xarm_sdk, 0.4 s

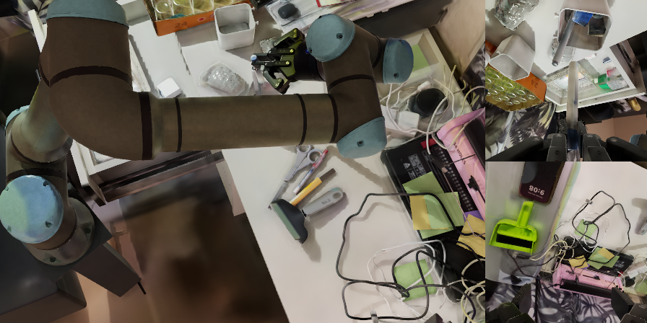R 378 -368 433, 47 1 -88, 0 100 1, 88. L 523 246 250, -34 71 -62, -85 -51 -12, 13. Camera 115 -175 1371, 21 24 -95, 76 -65 0
right.set_servo_cartesian([378.3, -368.0, 433.0, 179.1, 28.1, 179.6])
right.set_gripper_position(850)
left.set_servo_cartesian([523.3, 246.1, 249.8, -169.4, 50.6, -50.9])
left.set_gripper_position(131)

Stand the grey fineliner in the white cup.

left.set_servo_cartesian([527.4, 264.7, 239.6, -185.2, 53.8, -70.0])
left.set_gripper_position(0)
